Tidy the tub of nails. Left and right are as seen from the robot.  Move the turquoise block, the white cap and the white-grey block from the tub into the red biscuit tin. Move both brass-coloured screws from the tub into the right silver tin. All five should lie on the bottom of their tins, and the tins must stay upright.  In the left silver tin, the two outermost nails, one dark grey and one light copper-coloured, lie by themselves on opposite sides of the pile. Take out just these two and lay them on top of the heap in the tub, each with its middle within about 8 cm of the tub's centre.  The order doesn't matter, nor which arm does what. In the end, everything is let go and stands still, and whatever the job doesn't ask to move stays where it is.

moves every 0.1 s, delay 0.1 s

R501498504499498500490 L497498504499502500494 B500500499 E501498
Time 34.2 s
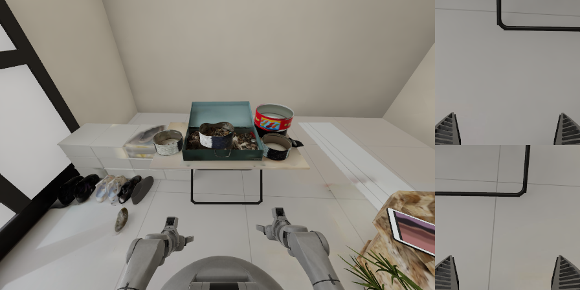C537 R569709353503585553600496499119e555607232 L455717342503589546600497499119e440607230 E500536

R502495508498496499490 L494495509499504501494
R502492512498495499494 L491493512499505501500
R501491512498494499500 L491493512498505501500
R502492512498494499500 L490493512498505501500
R502493510499496500500 L493494511499504501500
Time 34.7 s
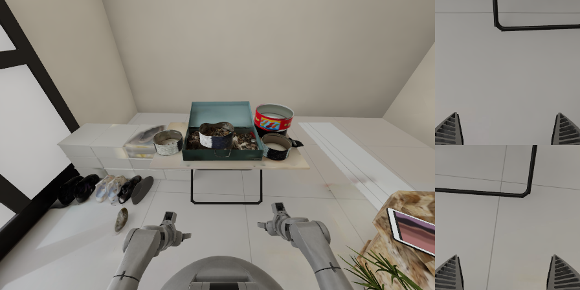C537 R569706357500587550600495508108e560608237 L452714346506590543600498491113e435606235 E500536

R502493509499496500489 L493493509499504501494
R501492508498495499489 L493492508498505501494
R501490509498494499494 L491491510498505501500
R502489510498494499500 L491490511498505501500
R502489510498494499500 L491491510498505501500
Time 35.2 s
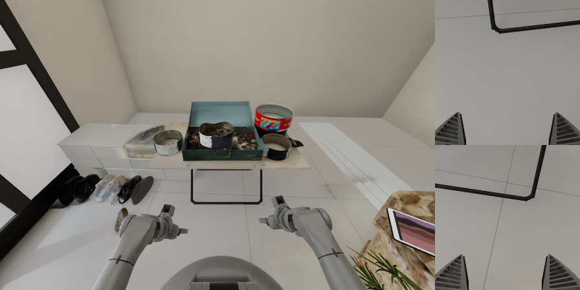C537 R571702361497588547599494516095e566608243 L449710350508591540599499483107e428605242 E500536

R501492508499496500500 L492493508499504501500
R502491507499496500490 L492493507499504501495
R501491506498495499490 L493492507498504501495
R502489508498494499494 L490490508498505502500
R502488509498494499500 L490489509499505501500
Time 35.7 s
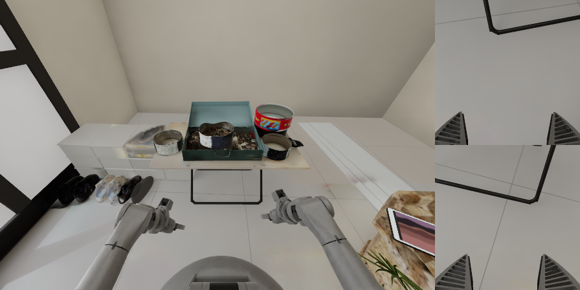C537 R571697364494589544597494525084e572607248 L445706354509593537597500476102e422602249 E500536

R503488508498495499500 L490489509499505501500
R502492506498497499500 L492493506499503501500
R502491505499496499489 L492492505499503501494
R501490504498495499489 L493491505498505501494
R503487506498494499494 L490488507498506502500
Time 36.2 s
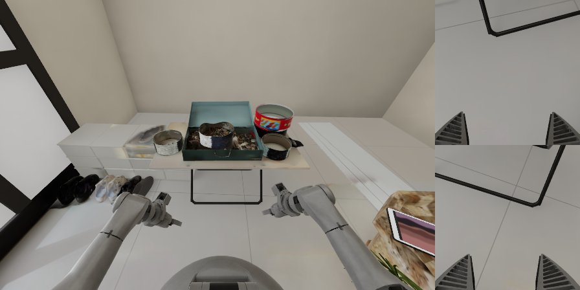C537 R572693367493591541595493531076e577606254 L442703357511593535595501469097e417599254 E500536

R502486507498494499500 L488488508498505502500
R504487507498494499500 L488488507499505502500
R503491504499496499500 L492492505499503501500
R504491504499497499490 L493492504499503501494
R501490502498495499490 L493490504499505501494
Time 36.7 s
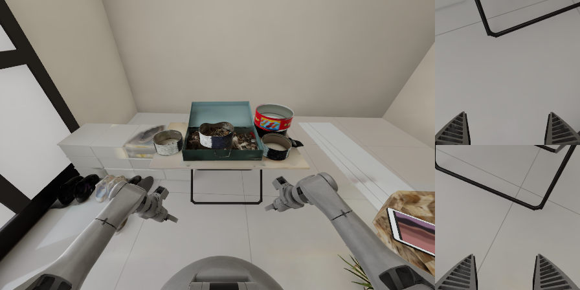C537 R573688369491592538591493540068e585602260 L438698359511594531592502461093e410593261 E500536

R502486505498494499494 L489488505498505501500
R504485505498494498500 L488486506498505502500
R504485505498494498500 L488486506499505502500
R504485505499494499489 L489486505499505502494
R504485504499495499489 L490486505499506501494
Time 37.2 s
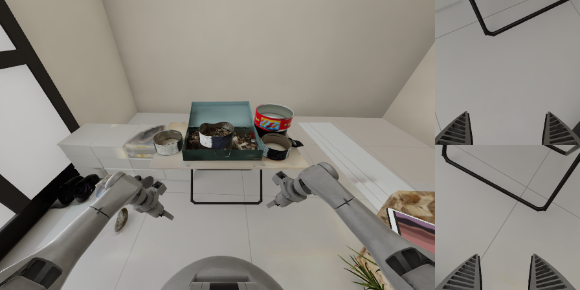C537 R574682370489594533586493550056e592598266 L434692361512596527588503452087e405586266 E500536

R503485503498494498494 L490486505499506501500
R502485503498494499500 L488486505499505502500
R505484505499494499500 L489486505499505502500
R504485503499494498490 L490485504499506501494
R502484502499494498490 L490485504499506501494
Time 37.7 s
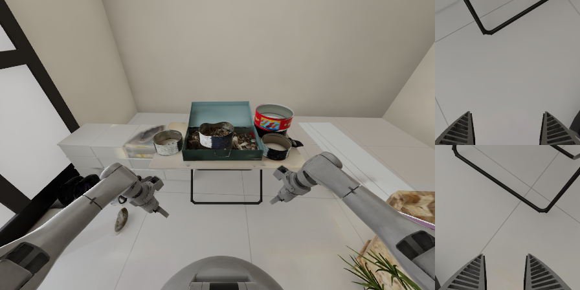C537 R575676371488595529580492559045e599593271 L430686362512597523583503444081e400579270 E500536

R502483502499494499494 L489485504500506502500
R504484501498494499500 L490484504500505502500
R504484502498494499500 L491485503499505501500
R502488504500496499500 L494490503500504501500e493485506
R502488503500497499500 L493490503500504501500
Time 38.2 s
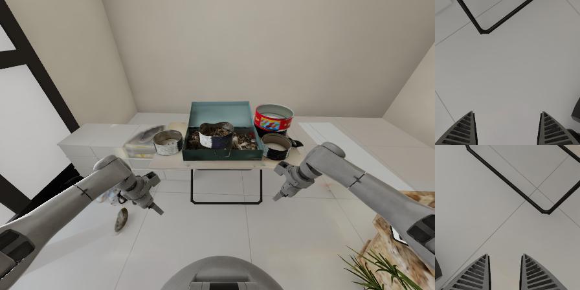C537 R576669371488596525575492566038e605586275 L426681362512597520578503437077e395571273 E500536

R500488498499495499500 L491487501499505501500
R502485499499494499500 L490484502499505501500
R503484500499494499500e514481509 L490484502500505502500
R503484500498494498500e513480510 L491485502500506502500
R505486505500496498500 L493490502500504501500
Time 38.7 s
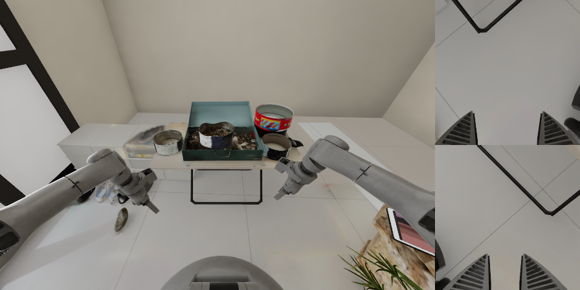C537 R577664369487597520568494573038e610581277 L422675361512598517572503430077e392564275 E500536

R503486504500496499500 L492489502500504501500
R502487499499495499500 L492488499499505501500
R503484499499494498500 L490485500499506502500
R504483501500494498500 L490485501500505502500
R504483501500494498500 L491485501500505502500
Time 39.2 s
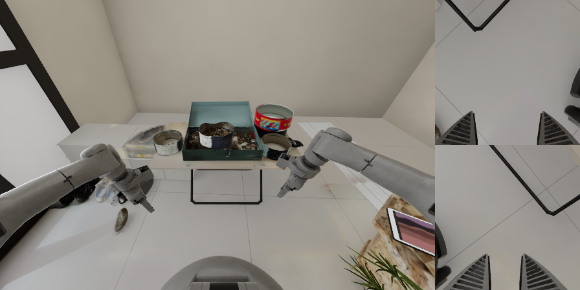C537 R577658368487598518562494578038e613575280 L419671360511598514566503425077e390559275 E500536

R503487501500496499500 L493489500500504501500
R503487500500496499500 L493488500500504501500
R503487497499495498500 L492488498499505501500
R503485497499494498500 L491487498499506502500
R503483499499494499500 L490485499500506502500
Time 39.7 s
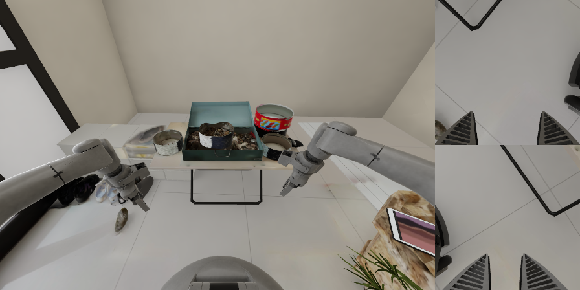C537 R578652366488598515555494583038e616569281 L416665359511599512560503420077e388553275 E500536

R503484499499494498500e510479505 L491485498500506502500e494480500
R503486500500495498500e509480504 L492489498499504501500e495482501
R504482504501496499500 L492485501500504501500
R503483500500495499500 L492485500500505501500
R502485495499494499500 L492486496499505502500
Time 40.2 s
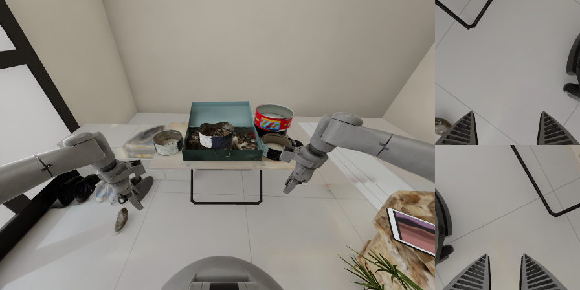C537 R579646364489599511547495588038e620561283 L412659357510599509552502415077e385546275 E500536

R503484497500495498500 L491486496499505502500
R503485496499495498500e507480503 L492486497500505501500
R502487497499495499500e507479503 L492488498500505501500
R503480504501495499500 L492488496499505501500e497484498
R503481501501495498500 L492487496499505502500e497483498
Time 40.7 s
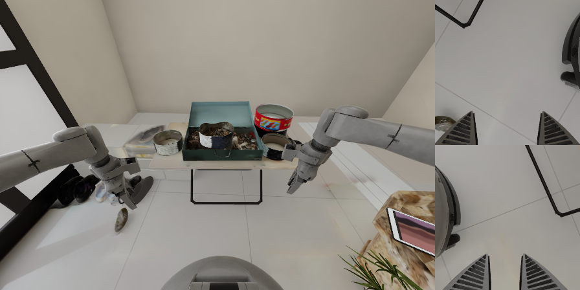C537 R581639362491599508539496592038e623554284 L408654353508600505545501411077e384541273 E500536

R502484496500495498500 L491482500501505502500
R502485495499495498500 L492484498500505501500
R502486495499494498500e505480501 L492487495499505501500
R502486496499494499500e506478501 L492488495499505502500
R502478503501495499500 L492488495500505502500
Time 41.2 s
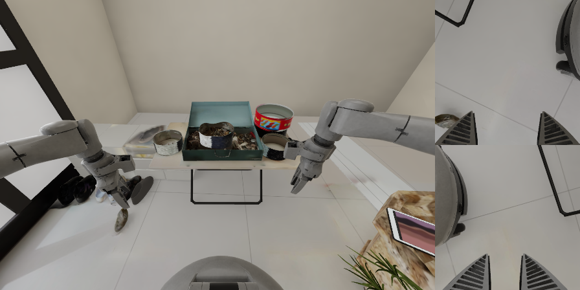C537 R582634357494600504530498595038e625548284 L405647352506600504538501407077e383535271 E500536

R502480500501495499500 L493487495500505501500
R502485495500495498500 L492487494499505501500
R503486494499495498500 L492487495499505502500
R502486494499495499500e503481500 L492487495499505502500
R502486495499495499500e504479499 L493487494499505501500e498486495
